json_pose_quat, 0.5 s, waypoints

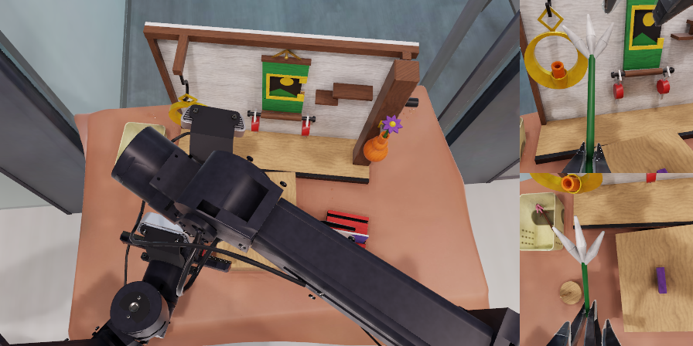R 330 70 257, 46 11 -88, -13 -97 -19, 22. L 326 99 165, 95 -30 -12, -30 -95 0, 4. Camera 126 -3 813, 37 0 -93, -3 -100 -1
{"right": {"position": [0.330, 0.070, 0.257], "rotation": [0.078, -0.966, 0.084, -0.231], "gripper": 0.022}, "left": {"position": [0.326, 0.099, 0.165], "rotation": [0.103, 0.740, -0.114, 0.655], "gripper": 0.004}}

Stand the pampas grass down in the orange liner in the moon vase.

{"right": {"position": [0.331, 0.069, 0.257], "rotation": [0.075, -0.965, 0.087, -0.235], "gripper": 0.021}, "left": {"position": [0.320, 0.088, 0.182], "rotation": [0.109, 0.706, -0.108, 0.691], "gripper": 0.000}}
